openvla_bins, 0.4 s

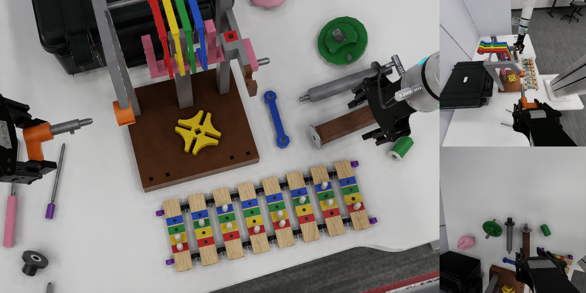R 202 -40 818, -25 20 95, 40 91 -9, 43. L -193 -1 623, 48 16 86, 27 91 -32, 43. Camera 822, 0 -34 -94

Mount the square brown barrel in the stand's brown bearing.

130 127 129 128 130 131 184 128 128 128 128 128 128 118
